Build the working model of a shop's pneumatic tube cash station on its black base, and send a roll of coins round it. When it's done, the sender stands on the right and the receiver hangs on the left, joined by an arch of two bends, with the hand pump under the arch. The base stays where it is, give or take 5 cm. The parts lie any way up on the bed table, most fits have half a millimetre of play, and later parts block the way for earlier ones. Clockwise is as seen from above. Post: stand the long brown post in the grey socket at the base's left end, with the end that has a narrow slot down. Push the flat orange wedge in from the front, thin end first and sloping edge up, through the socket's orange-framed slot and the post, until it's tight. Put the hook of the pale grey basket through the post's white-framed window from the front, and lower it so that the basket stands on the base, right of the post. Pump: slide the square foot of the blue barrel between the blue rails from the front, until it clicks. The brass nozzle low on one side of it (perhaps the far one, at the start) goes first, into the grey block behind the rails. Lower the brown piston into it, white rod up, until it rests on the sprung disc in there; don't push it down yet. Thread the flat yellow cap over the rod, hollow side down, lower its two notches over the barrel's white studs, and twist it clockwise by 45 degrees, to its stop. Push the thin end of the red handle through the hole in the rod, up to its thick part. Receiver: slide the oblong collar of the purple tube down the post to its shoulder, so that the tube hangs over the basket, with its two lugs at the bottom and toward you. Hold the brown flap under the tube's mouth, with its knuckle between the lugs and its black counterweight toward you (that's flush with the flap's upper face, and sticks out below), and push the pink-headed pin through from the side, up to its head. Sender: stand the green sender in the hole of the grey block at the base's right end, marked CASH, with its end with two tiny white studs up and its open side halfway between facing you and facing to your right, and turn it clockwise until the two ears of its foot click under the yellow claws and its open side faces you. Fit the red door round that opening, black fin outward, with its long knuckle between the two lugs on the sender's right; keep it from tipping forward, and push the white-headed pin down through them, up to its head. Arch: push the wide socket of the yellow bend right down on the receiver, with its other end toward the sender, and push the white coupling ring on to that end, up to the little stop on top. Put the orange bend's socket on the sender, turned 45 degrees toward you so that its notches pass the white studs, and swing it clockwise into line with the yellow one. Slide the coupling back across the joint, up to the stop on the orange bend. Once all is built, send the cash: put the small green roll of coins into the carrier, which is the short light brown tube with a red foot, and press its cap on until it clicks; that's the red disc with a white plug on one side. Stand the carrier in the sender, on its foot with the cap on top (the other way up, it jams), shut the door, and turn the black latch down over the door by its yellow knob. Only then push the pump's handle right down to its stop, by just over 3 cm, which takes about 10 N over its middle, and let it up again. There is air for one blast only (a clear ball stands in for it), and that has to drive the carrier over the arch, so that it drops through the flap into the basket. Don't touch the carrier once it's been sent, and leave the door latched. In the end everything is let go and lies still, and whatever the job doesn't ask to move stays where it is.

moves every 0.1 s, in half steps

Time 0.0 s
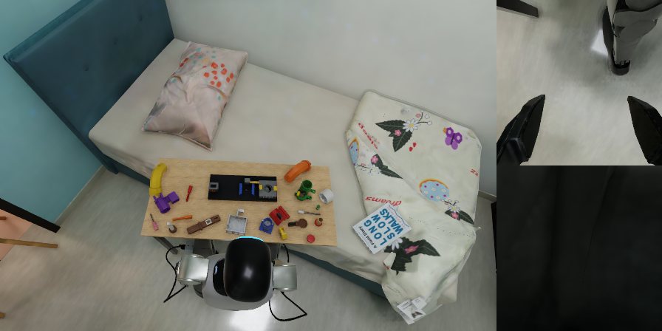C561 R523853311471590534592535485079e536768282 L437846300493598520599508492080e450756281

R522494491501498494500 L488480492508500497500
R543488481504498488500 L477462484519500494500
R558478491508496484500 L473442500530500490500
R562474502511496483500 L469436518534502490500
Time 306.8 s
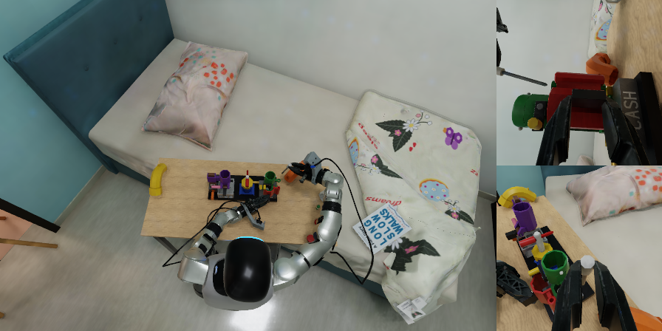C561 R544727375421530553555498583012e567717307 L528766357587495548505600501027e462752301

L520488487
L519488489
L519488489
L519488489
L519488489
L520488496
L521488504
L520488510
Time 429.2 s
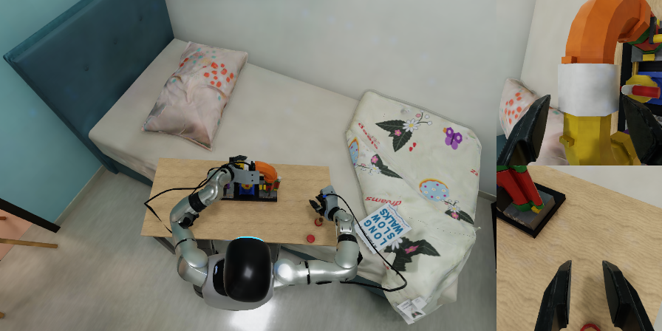C561 R573761352460561568589506546030e578713283 L502727372553559561501572430068e446723320

R582590470428534460500 L435464461489496472490
R564566474445526466500 L405476466481492444494
R553548479459520475500 L383480471478490422500
R532528485476512486500 L371496476478490411500
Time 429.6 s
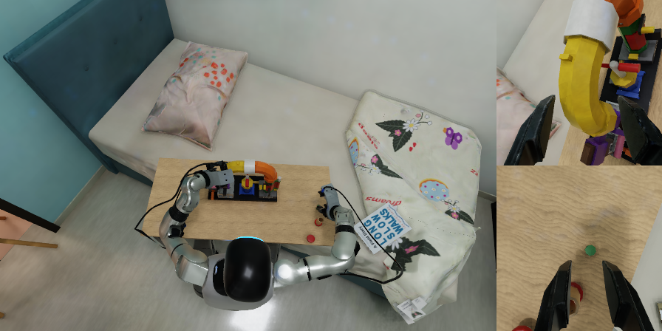C561 R583771349482585550595502531030e576713288 L484727367567547558529555422060e437733310

R518514491488506492500 L370500478482488411500
R508506493496502496500 L376526480482488415500
R504504496 L380544480482488420500
R502504496 L398552485485492432500
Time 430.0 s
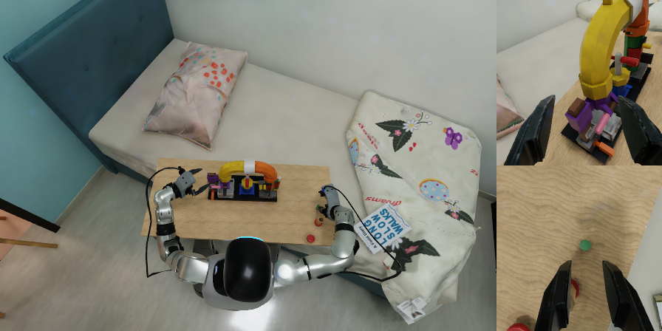C561 R584772348484586548596501530030e576713289 L462734364578518560557522421060e436745296

R501504498 L411554485488494443500
R501504498 L435546488492496458500
R501504498 L453540488494496468500
R501504498 L476522490497500483500e490498488
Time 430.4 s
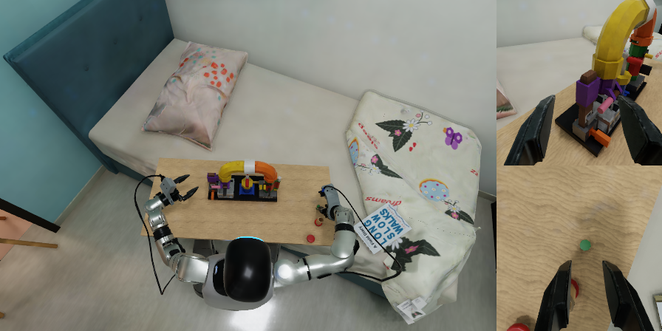C561 R584772348485586548596501529030e576713289 L451742363577501564564502423060e437747293

R501504498 L491510491497502492500e487496489
R501504498 L504502493
R502502496 L505500494
L503500495
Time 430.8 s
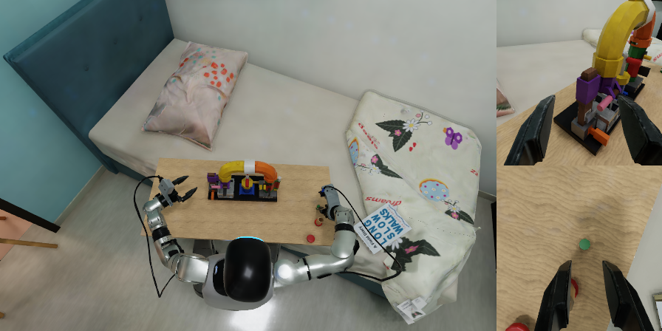C561 R585772348485586548596500530030e576713289 L450742363577500563563500423060e436747293

L503500495
L503500495
L503500495
L503500495
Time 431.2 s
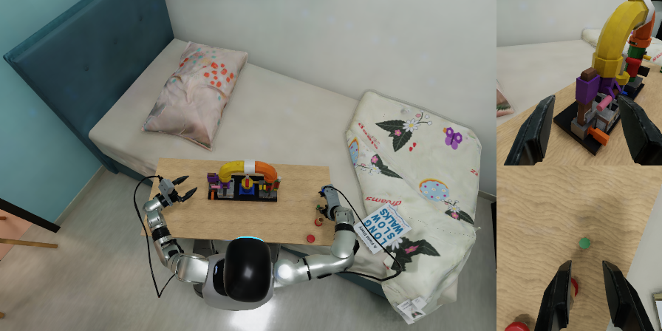C561 R585772348485587547596500530030e576713289 L450742363578500563563500422060e436747293

L503502495
L502500496
hold
hold
R497516510
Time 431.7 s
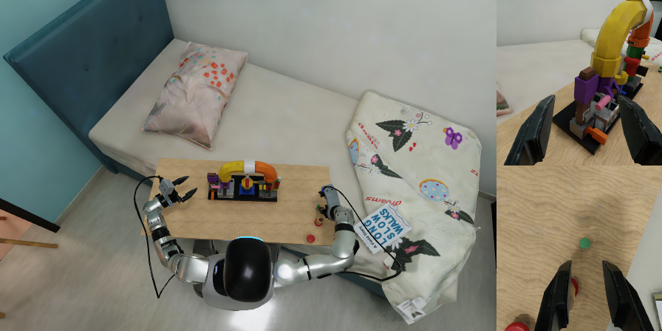C561 R585773348485587547595500530030e576713290 L450742362578500563563500422060e436747292

R494534517
R496538522
R497530523
R499526524
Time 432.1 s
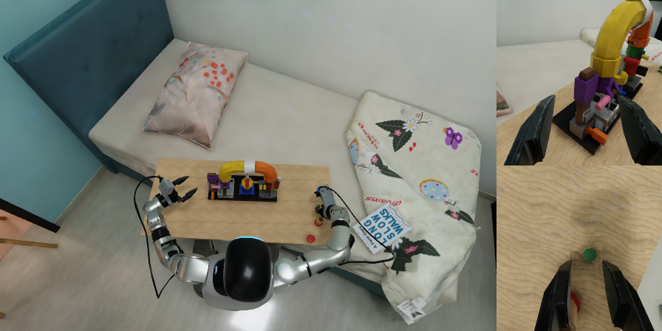C561 R583779350485588546595500532030e575715294 L450742362578500563563500422060e436746292

R500526522
R503512517504504502470
R506500510504504502470
R506494505504504502485
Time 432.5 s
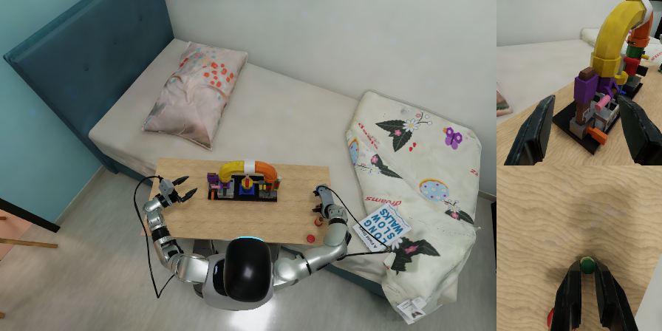C561 R583782353486588546595499531013e573718297 L450742362578500563563500422060e436746292

R503496504504502502488
R501498503502502501488
R501498503502502501488
hold
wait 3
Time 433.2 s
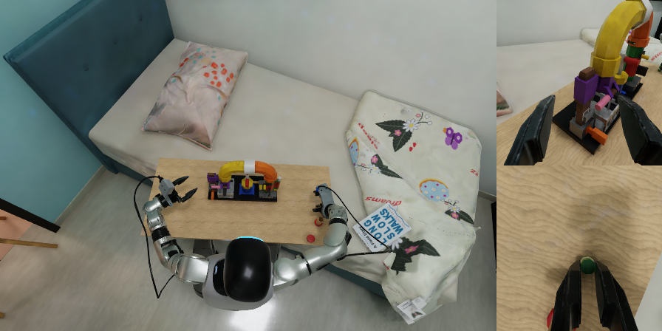C561 R583782353485587546595499531013e574717297 L450742362578500563563500422060e436746292

R502476501
R504452497
R518438478498504499490
R531440455493508496490
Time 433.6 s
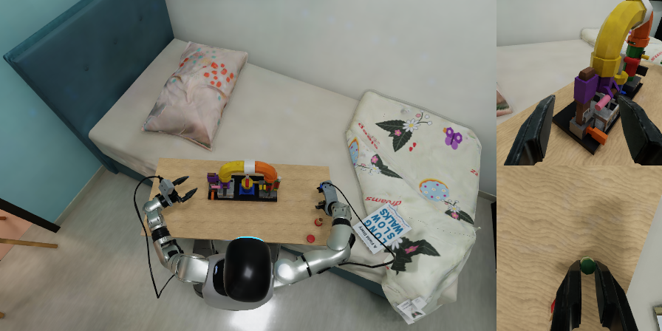C561 R585772353486586550596500527013e575714293 L450742362578500563563500422060e436746292

R542448443492510498490
R541454440492510498490
R531490455492508498490
R516520472495504497490
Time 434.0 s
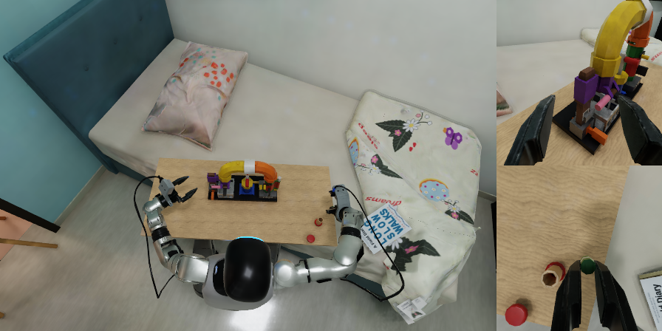C561 R592765344490587548598500520013e577711285 L450742362578500563563500422060e436746292

R504524488
R501508498
hold
hold
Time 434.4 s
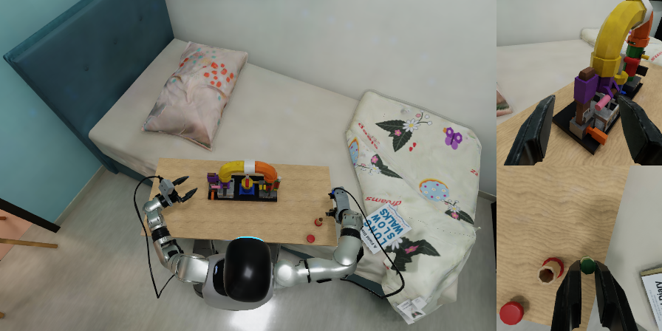C561 R592767343490587548598500520013e577711284 L450742362578500563563500422060e436746292

hold
R489502495500504500490
R483504489500506500490
R474502485501508503490
R472500488502508501490
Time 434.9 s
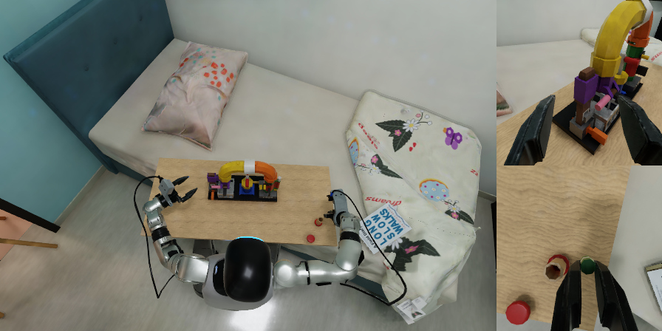C561 R590768341493587549599500516013e577712281 L450742362578500563563500422060e436746292

R470498489502508501490
R470500489502508501490
R470500488502508501490
R472498488502508501490
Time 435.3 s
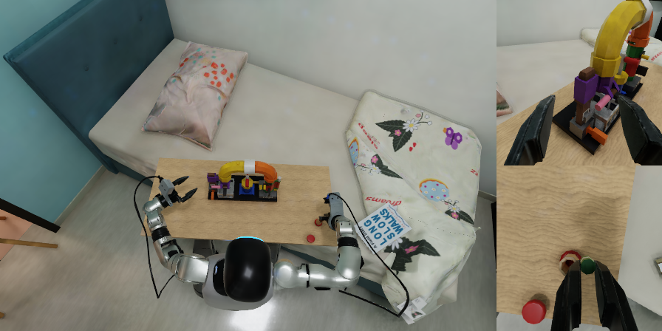C561 R586769338496587550600500509013e578713276 L450742362578500563563500422060e436746292

R471498490502508501490
R471498490502508501490
R479500494
R487502498
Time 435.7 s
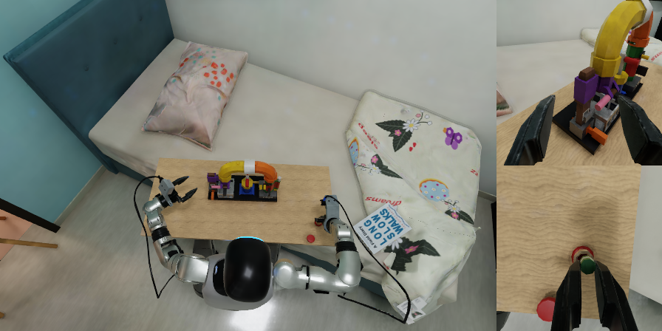C561 R582769336498586551600500504013e578713273 L450742362578500563563500422060e436746292

R495504502
R496506503
R497510501
R497510501
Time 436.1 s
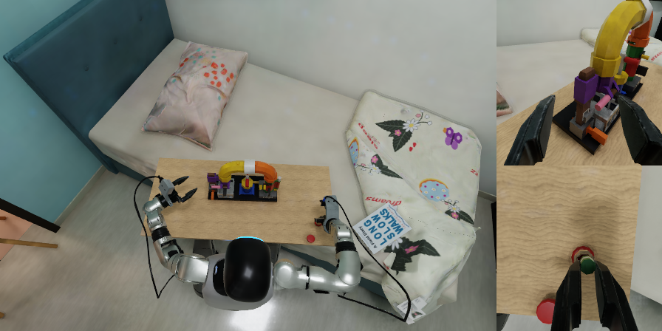C561 R582770336498586551600500504013e578713273 L450742362578500563563500422060e436746292

R496506503
R495502502
R496500503
R497500501
hold
R497500501
R497500501
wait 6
